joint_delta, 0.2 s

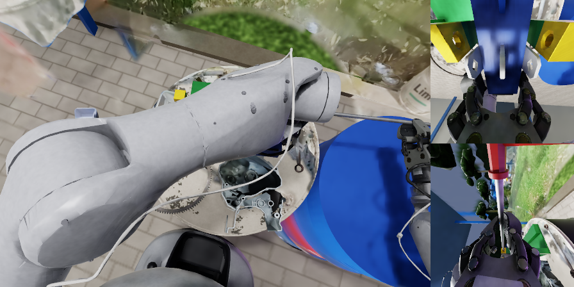R joints 10 -8 -25 -94 88 -24 4, 574 -405 251, 96 28 0, 0 0 -100, 10. L joints -47 -110 53 -58 -98 48 -55, 446 -77 222, 3 0 -100, 17 -99 1, 71. Camera 233 -4 805, 27 8 -96, 28 -96 0

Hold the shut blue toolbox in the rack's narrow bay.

R500499500484492501483490 L518493514533517493473459
